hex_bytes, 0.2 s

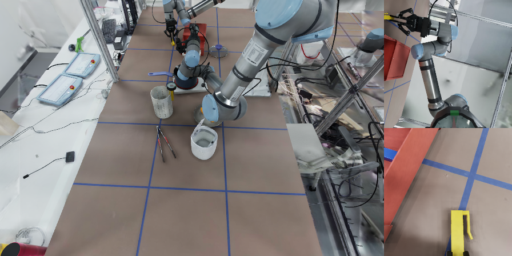R -176 994 1652, 8 95 -29, -96 0 -28, 15. L 16 655 1198, 6 2 100, -25 -97 3, 56. Camera 1017, 0 82 57, 100 0 0

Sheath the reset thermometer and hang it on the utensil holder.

9637CA6937DB839848FF297C82C84E9768529C2CED
